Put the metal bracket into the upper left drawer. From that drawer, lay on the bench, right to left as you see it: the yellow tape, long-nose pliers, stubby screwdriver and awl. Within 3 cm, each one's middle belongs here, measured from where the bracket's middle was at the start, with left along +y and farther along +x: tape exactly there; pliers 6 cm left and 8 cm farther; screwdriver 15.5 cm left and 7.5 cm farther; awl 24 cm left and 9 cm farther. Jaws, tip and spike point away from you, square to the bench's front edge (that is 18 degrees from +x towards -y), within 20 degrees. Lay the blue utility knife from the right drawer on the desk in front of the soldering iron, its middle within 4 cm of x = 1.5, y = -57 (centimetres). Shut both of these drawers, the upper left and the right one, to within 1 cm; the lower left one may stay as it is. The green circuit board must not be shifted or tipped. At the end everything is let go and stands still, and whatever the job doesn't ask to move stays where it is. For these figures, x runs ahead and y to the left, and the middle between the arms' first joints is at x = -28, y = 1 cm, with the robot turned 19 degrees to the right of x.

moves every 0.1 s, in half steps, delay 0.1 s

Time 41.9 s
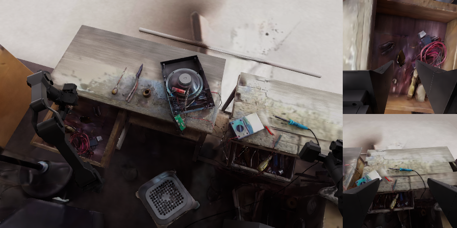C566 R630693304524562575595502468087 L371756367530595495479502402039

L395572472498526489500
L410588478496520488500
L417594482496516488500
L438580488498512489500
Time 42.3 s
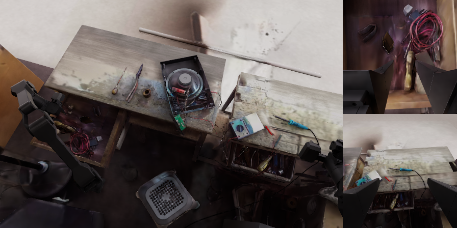C566 R630693304524562575595502468087 L353773363537592489465503406039

L452562491497510490500
L476532496498506495500
L492510499
hold
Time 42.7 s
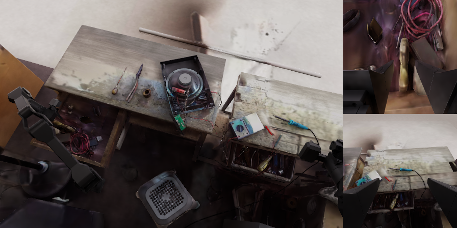C566 R630693304524562575595502468087 L347781361540590486461503408039

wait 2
L508526496501504504500
L515548493504506508500
L519552494502506505500
L512540496
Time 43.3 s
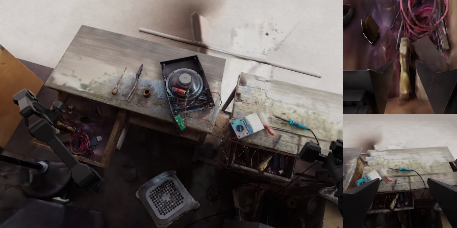C566 R630693304524562575595502468087 L349788361537592486458503409039

L510528495
L511528493
L512528496
L511526498
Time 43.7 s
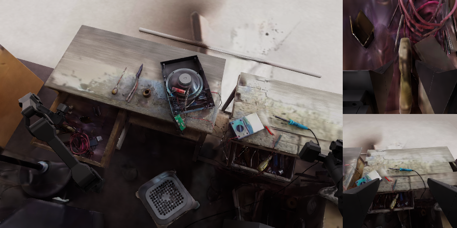C566 R630693304524562575595502468087 L351793360537592486458503409039

L507516498
L503506499
L503504497500500500461
L501504496500500500461
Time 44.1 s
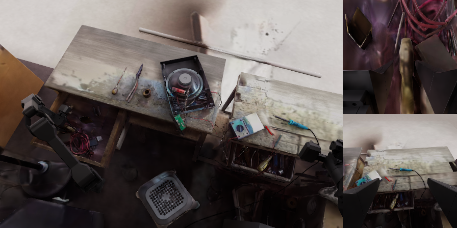C566 R630693304524562575595502468087 L352795359536592486458503409025

L503504497499500497476
L503504499501500498479
L502502501500500500479
L503502499500500500479
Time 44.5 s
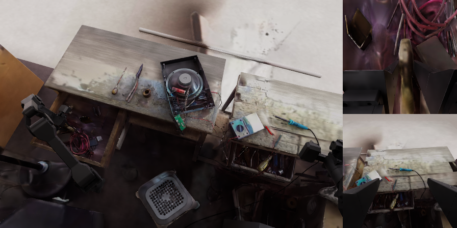C566 R630693304524562575595502468087 L352795359537592486458503409021

L499486502
L501470498
L501452498
L500438500
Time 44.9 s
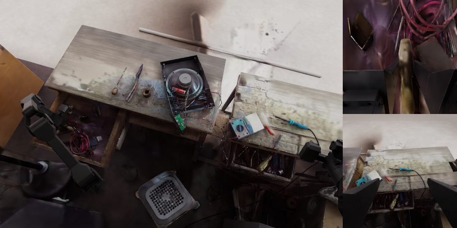C566 R630693304524562575595502468087 L352791359537592486458503409021

L499438502
L499444502
L499468502
L500488500
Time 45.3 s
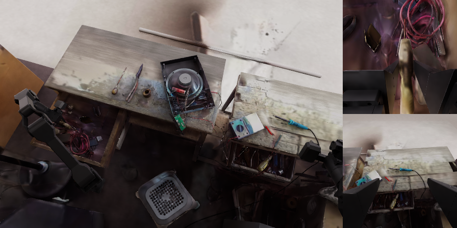C566 R630693304524562575595502468087 L352781360536592486458503409021

hold
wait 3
L506468507498488499490
L512436515497478501490
L523404525497462501490
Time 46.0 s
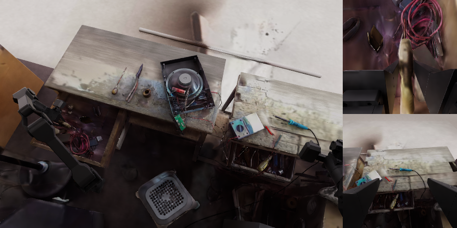C566 R630693304524562575595502468087 L353775360537592488465502407021

L533388533496452501490
L550398555498438499490
L565418573498428499490
L578452588499424497490
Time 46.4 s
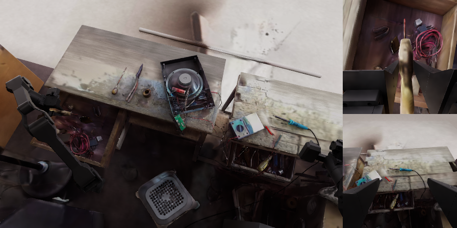C566 R630693304524562575595502468087 L362756371539592501504499400021

L582474596501424498490
L586488597501424496490
L584490601501424498490
L585492599501424496490
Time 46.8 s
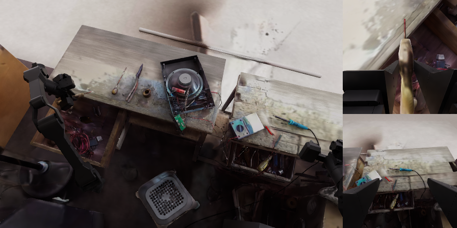C566 R630693304524562575595502468087 L379752390534592519554498416021

L585492599501424498490
L583492599501424498490
L581490598501424498490
L569512585501442498490
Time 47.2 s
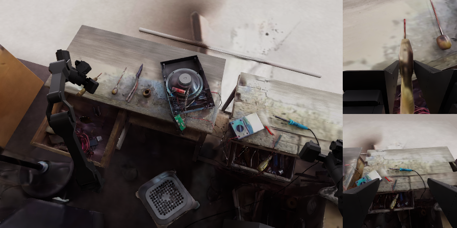C566 R630693304524562575595502468087 L396751409519592533589498454021

L556532574503460499490
L532544548500482500490
L518542528
L504532512
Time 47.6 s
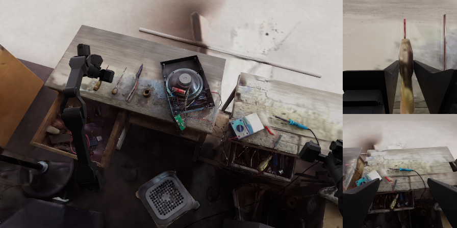C566 R630693304524562575595502468087 L404759420513593535596498471021

L501526504
L497514501
L498504499
hold
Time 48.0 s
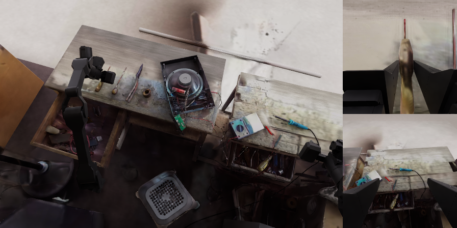C566 R630693304524562575595502468087 L404762420513593536596498471021

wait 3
L500500500500500500520
L500500500500500500520
L499500502500500500518
hold
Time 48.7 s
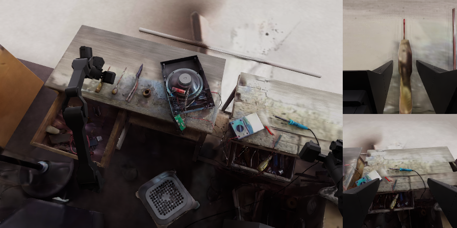C566 R630693304524562575595502468087 L404762420513593536596498471040

hold
hold
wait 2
L496472488
L494442476
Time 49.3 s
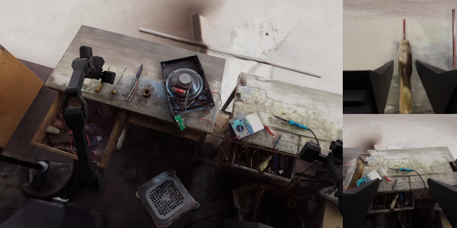C566 R630693304524562575595502468087 L404761420513593535596498471039

L483448443501500503496
L470468412
L463498386499500504491
L460514377
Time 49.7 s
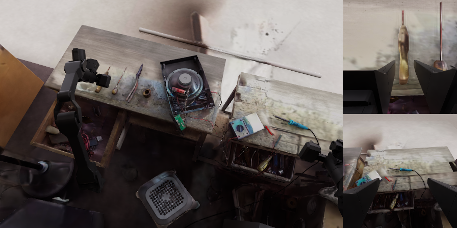C566 R630693304524562575595502468087 L399753404511593535596500471032

L459518372499500504490
L459520372498500506500
L459518374498498506490
L459518374
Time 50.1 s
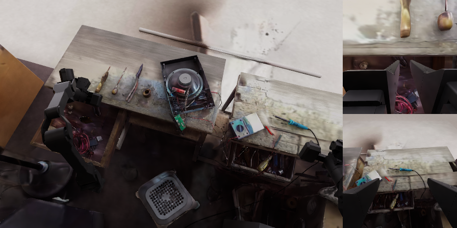C566 R630693304524562575595502468086 L391757379508594534596502471018

L457520373499500504491
L459518374500500506500
L461522373500500506495
L461526375499498504500
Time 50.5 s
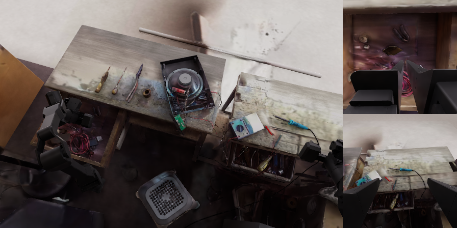C566 R630693304524562575595502468086 L382760353505594534596505472005

L464534376500500506495
L466542377500500506500
L469554380502500507500
L472560385504498508500
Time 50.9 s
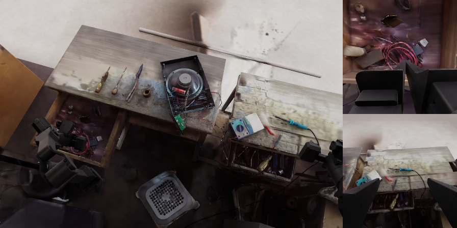C566 R630693304524562575595502468086 L375768329501594535596509473000

L475566393503498510500
L477570400503500510500
L485574435
L493572468
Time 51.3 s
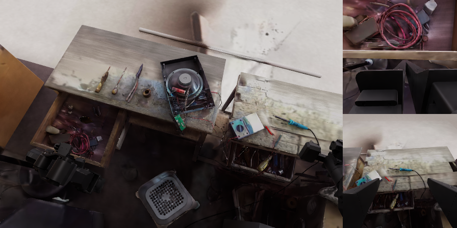C566 R630693304524562575595502468086 L371782310496593537595515472000

L500568494
L501566503
L502538505
L499512502
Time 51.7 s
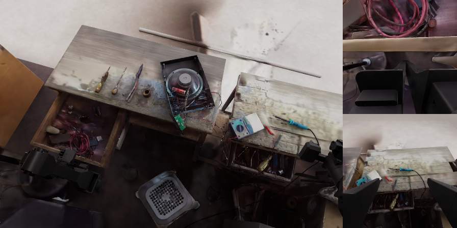C566 R630693304524562575595502468086 L370794310494592538595517473000

hold
hold
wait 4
L506500517
L511500534
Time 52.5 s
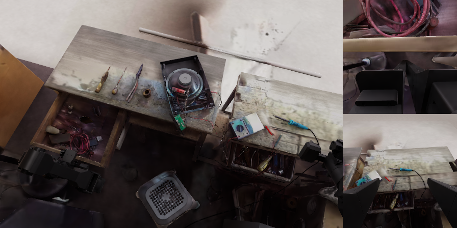C566 R630693304524562575595502468086 L371794311496593537595515472000

L515500546503500499500
L516500550507498498500
L523500570512500496500
L527498584517502495500
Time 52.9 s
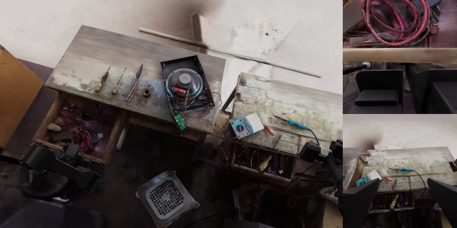C566 R630693304524562575595502468086 L374794320496592539595515474000

L528498591519502494500
L531498595519502494500
L531498596519502494500
L531498596519502494500
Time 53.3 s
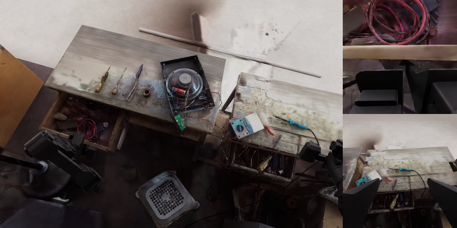C566 R630693304524562575595502468086 L380795338499587550596515475000

L529498596519502494500
L529498596519502494500
L531498596519502494500
L531498596519502494500
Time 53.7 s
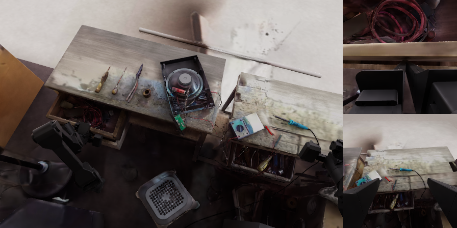C566 R630693304524562575595502468086 L385795357503580560596515476000

L527496589517502495500
L524496581517502495500
L521498571514502497500
L520498569511502498500
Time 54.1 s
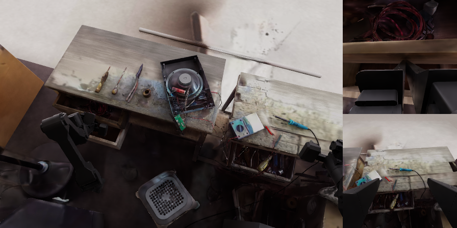C566 R630693304524562575595502468086 L390795373506573568596514477000

L516498555507502498500
L512498543505500498500
L509498529
L508498524
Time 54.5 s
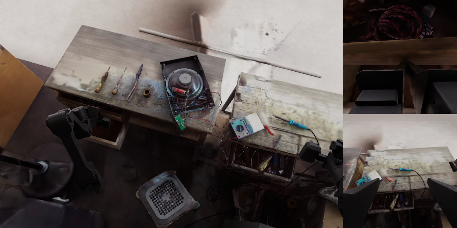C566 R630693304524562575595502468086 L393795382507570571596514477000

L506500519
L505498521
L504500512
L501498504
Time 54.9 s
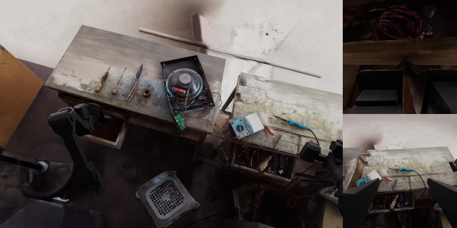C566 R630693304524562575595502468086 L394795384507571570596514477000

L501500503
hold
L501498504
L501498503
L501496504
L501498504
L501498504
L501498503
L501498503
hold
L501498503
L493490474
L487484442498502499500
L491456420484502498537
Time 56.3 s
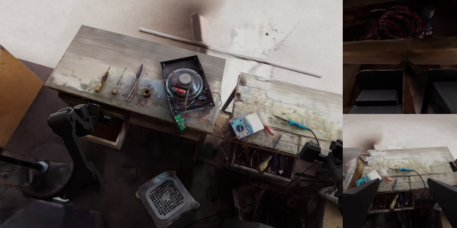C566 R630693304524562575595502468086 L392793380507570571596514477000

L500430413472502496537
L509430424470502495540
L507440441475502497530
L505466470487502500514
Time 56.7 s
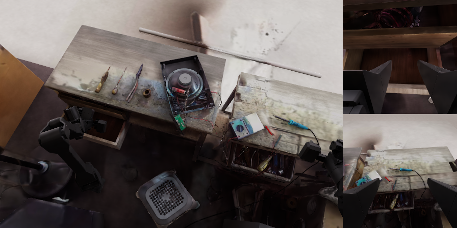C566 R630693304524562575595502468086 L393780366510582557596507473055

L499488491496500499505
hold
hold
hold
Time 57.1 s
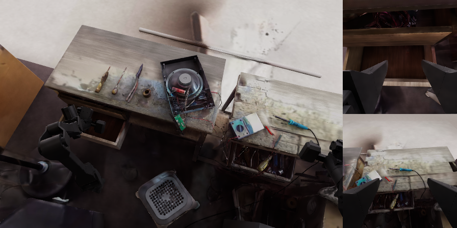C566 R630693304524562575595502468086 L393778365510583556596507473061

hold
R508532496493498502500
R513564494487496502500
R521602490478494503500
R526622488473494503500
